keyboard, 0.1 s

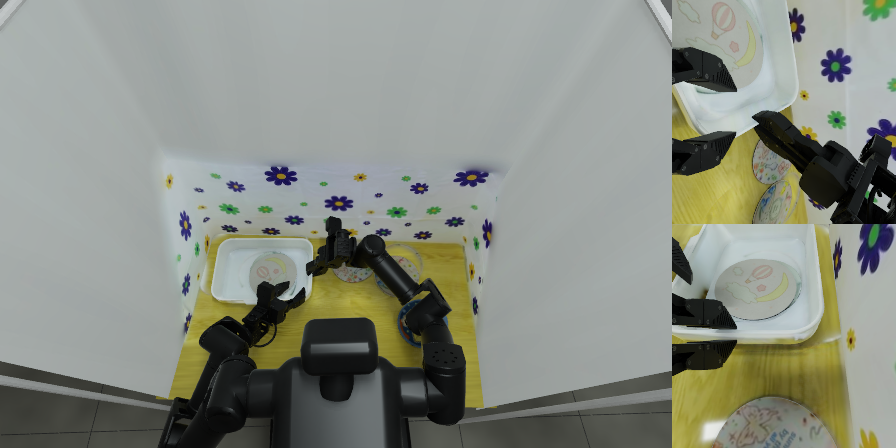R -102 1280 526, -47 88 0, 88 47 0, 14. L -157 1250 452, 37 61 70, 91 -9 -41, 54. Camera 1349, -1 87 49, 100 1 0

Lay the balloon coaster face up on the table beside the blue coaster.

R> x8 L> a31 r6 w2 i1 q2 j5
